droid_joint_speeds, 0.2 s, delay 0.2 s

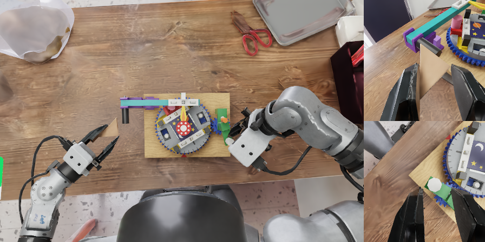R joints -57 -82 46 -27 20 -2 75, 197 -117 175, -12 37 -92, 70 69 18, 27. L joints 28 57 11 -20 -34 -15 -31, 232 172 148, 72 -66 -22, -70 -68 -23, 32. Camera 106 9 737, 24 -1 -97, -5 -100 0

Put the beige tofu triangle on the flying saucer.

[-0.05, 0.01, 0.05, 0.01, -0.01, -0.01, 0.00, 0.65, -0.65, 0.44, -0.35, -0.33, 0.01, 0.47, -0.11, 0.63]
